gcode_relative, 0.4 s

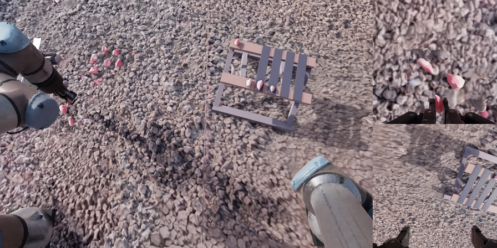R 380 -539 418, 47 2 -88, -2 100 1, 87. L 428 388 59, -1 0 -100, 48 88 0, 12. Camera 66 -5 764, 34 -2 -94, -3 -100 1

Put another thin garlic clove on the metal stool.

T1 G91 G1 X0.0 Y0.0 Z0.0 A0.0 B0.0 C0.0 S87.6
T2 G91 G1 X-3.5 Y-9.9 Z2.2 A0.0 B0.0 C0.0 S0.0
